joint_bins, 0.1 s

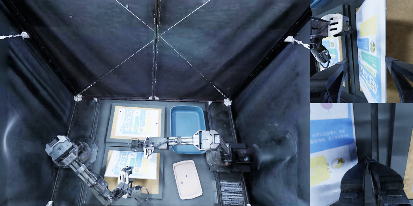R joints -4 30 -4 0 55 0, 33 31 27, 2 14 -99, 100 -6 1, 0. L joints -42 8 15 44 79 -47, -131 111 164, 56 -39 -73, -78 3 -62, 64. Camera -211 11 1238, 44 -2 -90, 2 -100 3

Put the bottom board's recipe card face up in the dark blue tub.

127 128 128 129 129 127 0 125 135 127 138 140 128 255
